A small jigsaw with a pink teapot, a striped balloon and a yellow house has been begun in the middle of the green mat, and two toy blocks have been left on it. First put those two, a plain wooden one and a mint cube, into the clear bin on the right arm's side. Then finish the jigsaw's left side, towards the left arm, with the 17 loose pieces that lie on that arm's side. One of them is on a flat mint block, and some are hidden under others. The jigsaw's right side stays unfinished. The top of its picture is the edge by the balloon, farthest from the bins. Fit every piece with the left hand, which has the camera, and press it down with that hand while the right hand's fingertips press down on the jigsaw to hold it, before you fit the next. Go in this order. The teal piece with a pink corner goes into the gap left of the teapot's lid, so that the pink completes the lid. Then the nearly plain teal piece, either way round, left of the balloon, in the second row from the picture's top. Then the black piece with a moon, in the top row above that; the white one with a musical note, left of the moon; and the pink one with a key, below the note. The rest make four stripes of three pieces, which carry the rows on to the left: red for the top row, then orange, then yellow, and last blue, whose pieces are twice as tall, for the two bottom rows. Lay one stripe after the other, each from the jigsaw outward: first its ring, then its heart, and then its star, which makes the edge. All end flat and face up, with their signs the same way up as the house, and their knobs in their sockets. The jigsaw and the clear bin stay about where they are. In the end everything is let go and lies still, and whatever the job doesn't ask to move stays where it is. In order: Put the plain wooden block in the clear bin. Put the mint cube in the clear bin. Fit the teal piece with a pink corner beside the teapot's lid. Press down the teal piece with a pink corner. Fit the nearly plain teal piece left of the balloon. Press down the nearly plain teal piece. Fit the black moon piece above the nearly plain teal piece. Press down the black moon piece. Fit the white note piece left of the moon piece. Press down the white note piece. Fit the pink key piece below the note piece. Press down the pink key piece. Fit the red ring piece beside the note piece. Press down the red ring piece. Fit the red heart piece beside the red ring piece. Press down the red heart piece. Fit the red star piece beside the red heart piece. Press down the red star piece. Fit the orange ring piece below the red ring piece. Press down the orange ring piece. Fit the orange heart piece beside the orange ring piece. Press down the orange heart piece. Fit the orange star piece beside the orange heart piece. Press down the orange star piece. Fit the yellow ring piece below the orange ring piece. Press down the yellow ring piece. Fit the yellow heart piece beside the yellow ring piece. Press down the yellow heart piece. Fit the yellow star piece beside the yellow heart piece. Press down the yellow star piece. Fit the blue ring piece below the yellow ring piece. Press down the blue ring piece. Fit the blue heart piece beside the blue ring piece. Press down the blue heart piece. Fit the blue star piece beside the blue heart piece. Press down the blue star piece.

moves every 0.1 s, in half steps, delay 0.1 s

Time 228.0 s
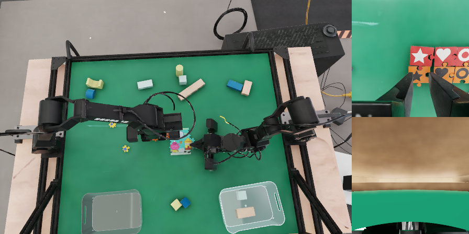C573 R511740295410542506493500400000 L479740302500600499600500507008

R506510500 L498508500
R508512500 L498512500
R508512502 L498512502
R506512500 L498510500
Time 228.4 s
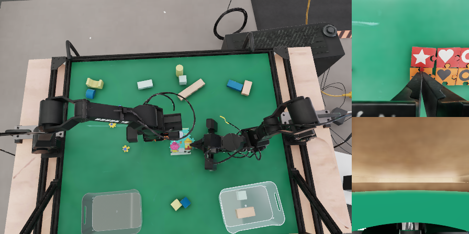C573 R511740295409542506493500400000 L478741302500600499600500507000

R506512502 L496510500
R508512502 L496508500
R508512500 L498508500
R506510500 L498508502
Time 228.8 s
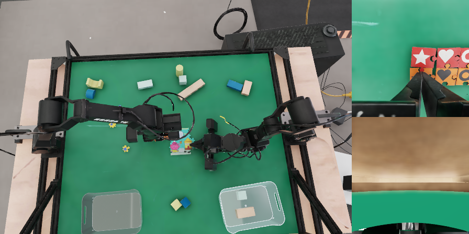C573 R511740295409542506493500400000 L478741302501600499600499507000

R506512500 L498506500
R506510500 L496506500
R506510500 L498508500
R508512500 L496508500
R506512500 L498506500
R508512502 L498504500
R508512500 L500500500
R508512500 L502500498
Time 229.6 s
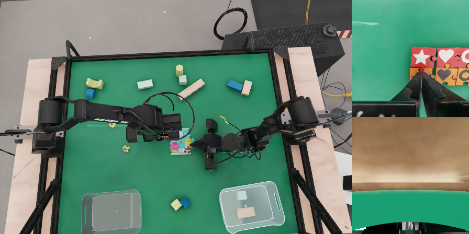C573 R511740295409542506493500400000 L478741302501600499600499507000

R506512500 L504502498500498502500
R506512502 L502506500
R506510500 L498510500
R508512500 L498508500
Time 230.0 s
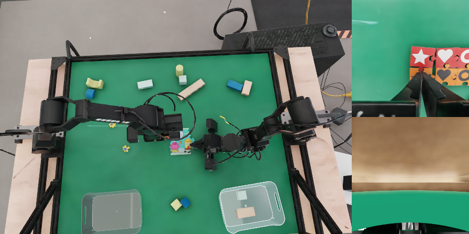C573 R511740295409542506493500400000 L479741302500600499600500508000

R506510500 L498508500
R506510500 L498508502
R506512502 L498508500
R506512500 L498506500
R506512502 L496508500
R506510500 L498506500
R508512502 L498506500
R506512500 L500506500
R506512502 L498506500
R506510500 L496508500
R508512498 L498508500
R508512500 L498506502
R506512502 L498508500
R506512502 L498506500
R506512500 L500502500
R506510500 L500498500
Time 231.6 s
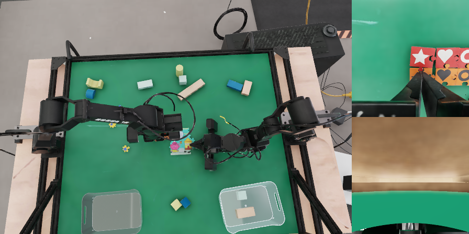C573 R511740295409542506493500400000 L479741302500600499600500508000

R506510500 L502500500
R508512500 L504502500
R508512500 L500506498
R506512500 L500510500
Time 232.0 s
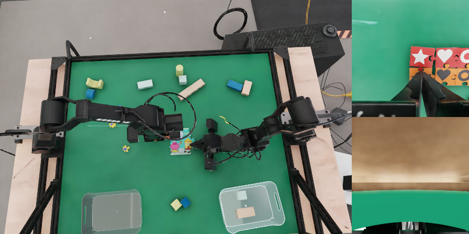C573 R511740295410542506493500400000 L479741302500600499600501508000

R506510500 L500510500
R506510502 L498506500
R508512500 L498506500
R506512502 L498508500
R506512502 L500506500
R506510502 L498506502
R506510500 L498506500
R506512500 L500508500
R506512502 L500502500
R506510502 L500498502
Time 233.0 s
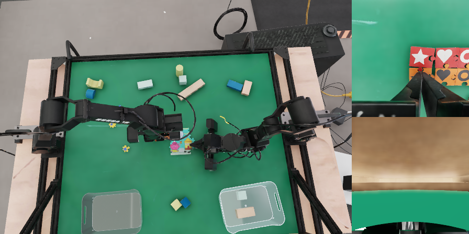C573 R511740295409542506493500400000 L479741302500600499600500508000

R508512500 L502500500500498500500
R508512500 L504502500
R506512500 L502506500
R506512500 L500510500
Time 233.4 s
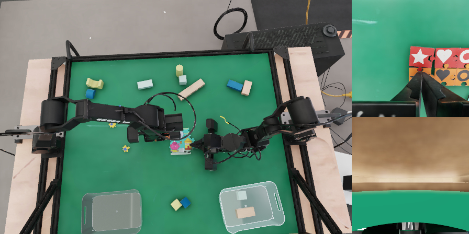C573 R511740295409542506493500400000 L479741302500600499600500509000

R508512500 L498508500
R508512500 L500506500
R506512500 L500506500
R506512500 L498506500
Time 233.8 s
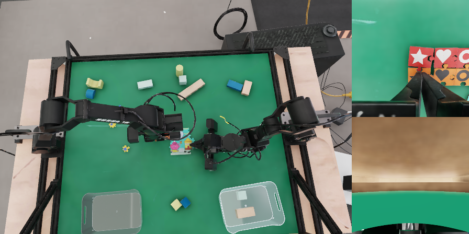C573 R511740295409542506493500400000 L479741302501600499600500509000

R508510502 L498506502
R508512500 L500506500
R506512502 L500506500
R506510502 L500506500
R506510500 L500506500
R508512500 L498508500
R506510500 L498508500
R506510502 L500502500
R506512502 L500500500
R506512500 L502500500500498502500
R506512500
R508512500 L502504502
R508512502 L498510502
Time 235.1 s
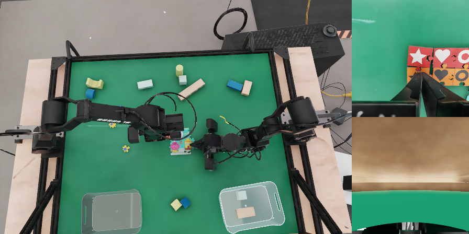C573 R511740295409542506493500400000 L479741302500600499600500510000

R506510502 L498508500
R506512502 L498508500
R506512500 L500506500
R506512498 L500506500
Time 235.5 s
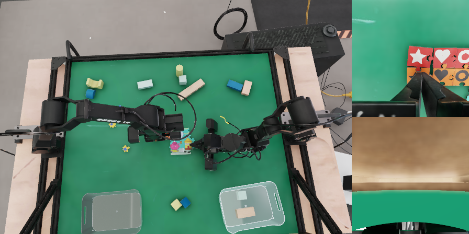C573 R511740295409542506493500400000 L479741302500600499600500510000

R508512500 L500506500
R506510502 L500506500
R506510502 L500504500
R506510500 L500506500
R508514500 L500506500
R508512502 L500506500
R508512502 L502498500
R506512502 L504490500
R506512500 L500480500500498500537
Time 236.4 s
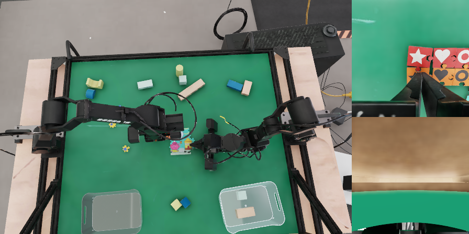C573 R511740295409542506493500400000 L480741302500600499600500510000

R506510500 L496472502500498500537
R508512500 L498482502500498500529
R506512500 L500494500500500500509
R506510502
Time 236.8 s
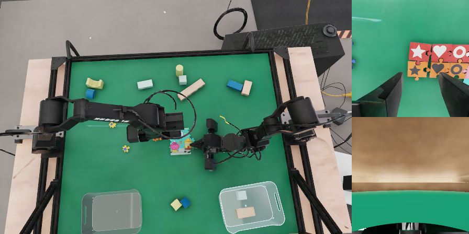C573 R511740295409542506493500400000 L479737302499600499599501511037

R506510502
R508512500
R506512498
R506512500
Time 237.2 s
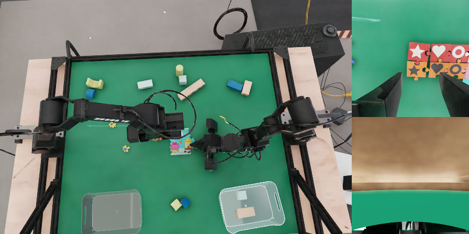C573 R511740295410542506493500400000 L479737302500600499599500511037

R508512502
R506510500
R506512500
R506510500 L498504500500500500463
R508512500 L498506500500500500463
R508512502 L498508500500500500476
R506512500 L498508502
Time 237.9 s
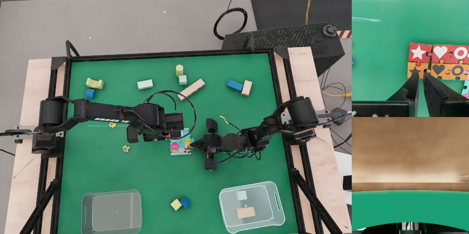C573 R511740295409542506493500400000 L479738302500600499599500511002

R506512500 L500506502
R506510500
R508512500 L500500498
R508512500 L498504500
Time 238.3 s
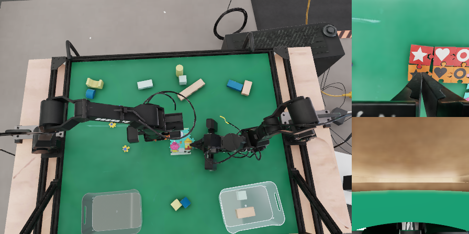C573 R511740295409542506493500400000 L479739302500600499599501511000

R506512500 L498506500
R506510502 L496510500
R506510502 L498510498
R508512500 L498508500
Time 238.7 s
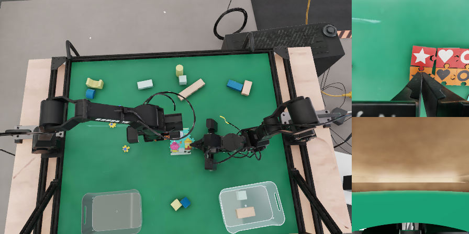C573 R511740295409542506493500400000 L479741302500600499599500511000

R506512500 L498506500
R506512500
R506510502
R508512500
R506512500
R506512500
R508512500
R508512500
R506512500
R506510500
R506510502
R508512500
R506510502
R506512502 L500500502
R508512500 L502500500
R508512500 L504500498500498500500
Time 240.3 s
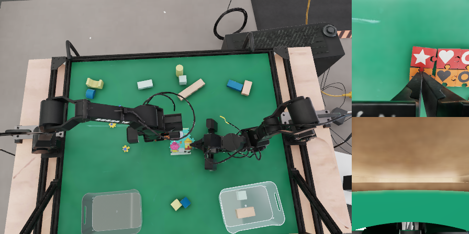C573 R511740295409542506493500400000 L479741302500600499599500511000

R506512502 L502504498
R506510502 L500506500
R506510500 L498506500
R506512498 L498506500
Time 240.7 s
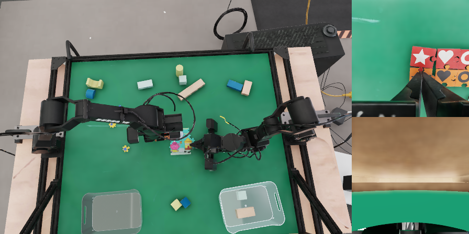C573 R511740295409542506493500400000 L479741302500600499599500511000

R506512500 L500504500
R508512502 L500504500
R508512500
R506510500
R506512500
R506512502 L498504500
R506510502
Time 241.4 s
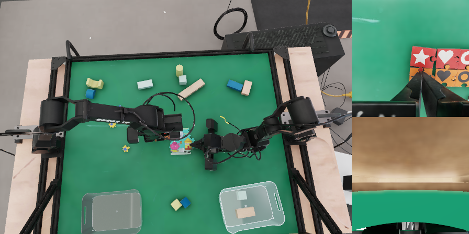C573 R511740295409542506493500400000 L479741302500600499599500511000

R508512502 L498504500
R506512500 L500504500
R506510498 L500504500
R506510500
R506512500
R506510502 L500504500
R506510500 L500500500
R506512500 L502498500
R506510500 L504498500500498500500
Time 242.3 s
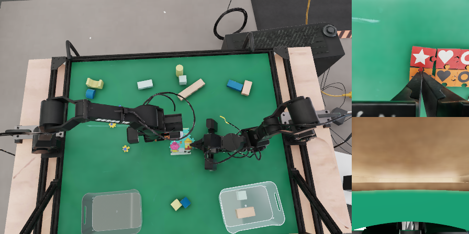C573 R511740295410542506493500400000 L479741302500600499599500511000

R508512502
R508512502 L500504500
R506512500 L502506500
R506510498 L500506500
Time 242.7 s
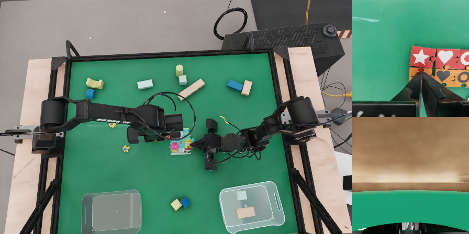C573 R511740295409542506493500400000 L479741302500600499599500512000

R506512500 L498504500
R508512500 L498504500
R506510502 L500506500
R506512500 L500504500
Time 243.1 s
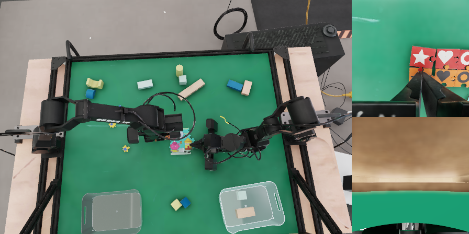C573 R511740295409542506493500400000 L479741302500600499599500512000

R508512502
R508512500
R506512502 L500504500
R506512500 L502496500
R506510500 L504488500
R508512502 L502480500500498500537
R508512502 L498472500500498500537
R506510500 L498480500500498498529
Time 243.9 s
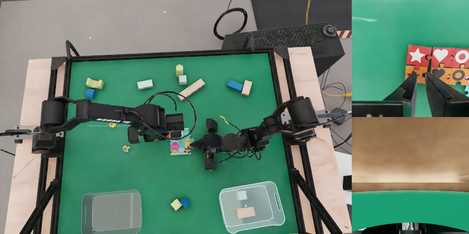C573 R511740295409542506493500400000 L480739302500600499599500513018

R506512500 L500490500500500498509
R508512502
R508512500
R508512500
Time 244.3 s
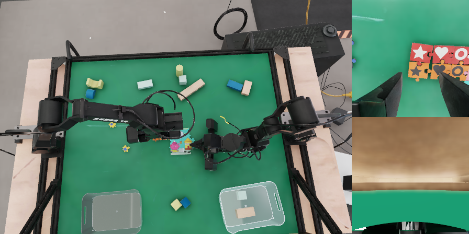C573 R511740295409542506493500400000 L479738302500600499599500513037

R506512500
R506512502
R506510502
R508510500
R508512500
R506512500 L500504496500502502477
R506512500 L500506492500504500477
R506512502 L498508492500504500485
R508512502 L496508492500504502500
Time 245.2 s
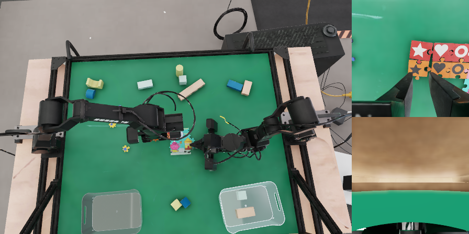C573 R511740295409542506493500400000 L479738301500600499599500512015

R508512502 L498506494500504500500
R506512500 L498508494500506500500
R506510500 L500508492
R506510500 L500506492500504500500
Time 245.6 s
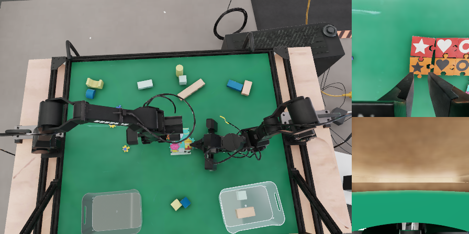C573 R511740295409542506493500400000 L479739300500600499600500509014

R508512500 L500506492500504500500
R506510500 L498508494
R506512502 L498508492500504500500
R508512500 L498506494
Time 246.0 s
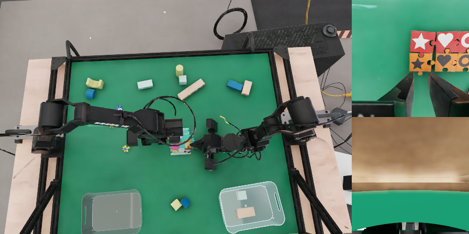C573 R511740295409542506493500400000 L479740299500600499600500507014

R506510498 L498504498
R506510500
R508512502
R506510502
R506510502
R506512500
R506512500
R508512500
R508512502
R506512502 L502504502
R506510500 L502506502
R506510500 L500506502
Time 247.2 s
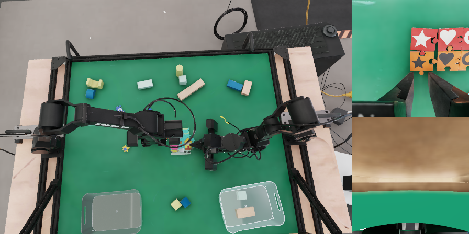C573 R511740295409542506493500400000 L479741298500600499600500505014

R508512500
R508512502
R506510500
R506510500
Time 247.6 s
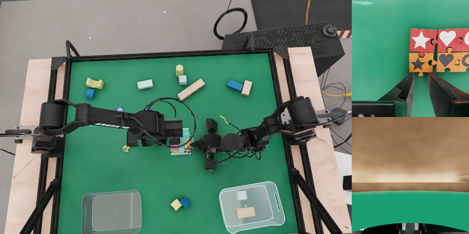C573 R511740295409542506493500400000 L479742298500600499600500505014

R506512500
R506512502
R506510502
R508512502
R506512500
R506512500
R506510500
R508512502
R508512500 L500500500
R508512500
R506512500 L502498500500502500492
R506512502 L502500500500500500492
R506510500
